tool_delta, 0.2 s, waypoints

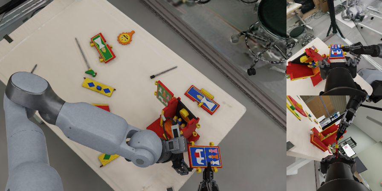R 228 1237 304, 9 2 100, 51 -86 -3, 8. L 161 1193 323, 54 83 14, 10 10 -99, 85. Camera 1335, 0 91 42, 100 0 0

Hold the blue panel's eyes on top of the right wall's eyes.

R500501500499500500492 L498500501500500500505
